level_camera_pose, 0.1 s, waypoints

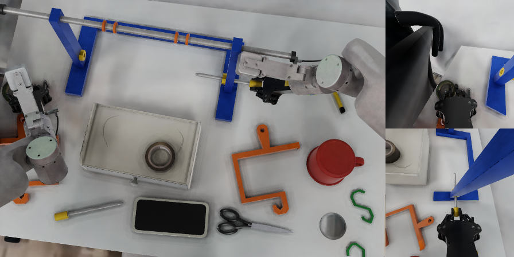R 143 1035 376, -50 83 25, 18 -18 97, 16. L -384 1085 387, -39 49 78, 92 12 38, 12. Camera 1100, 0 97 26, 100 0 0
R536759344450583525518482597016 L404771347461549578592512538012

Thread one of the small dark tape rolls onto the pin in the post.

R535759344450583524517482597000 L404772346462551577592511538000
